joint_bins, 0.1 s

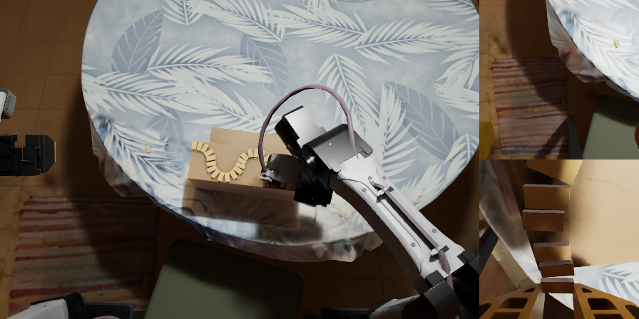R joints 31 94 81 -75 8 -44, 268 -174 158, 11 -10 -99, 96 -25 13, 18. L joints 13 78 97 -84 5 12, 276 358 308, 45 1 -90, 0 -100 -2, 94. Camera 30 -31 910, 37 1 -93, 2 -100 0

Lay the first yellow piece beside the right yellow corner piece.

129 128 128 129 128 129 42 128 128 128 128 128 128 255
